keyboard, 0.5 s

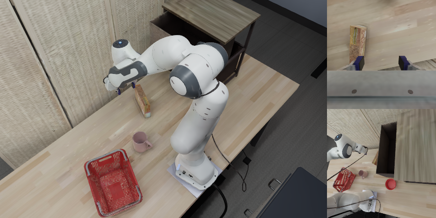R -188 1065 906, -2 100 0, -84 -2 -54, 72. Camera 1315, 0 81 59, 100 0 0

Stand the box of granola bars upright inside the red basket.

> d50 f66 w47 e8 l1 x1
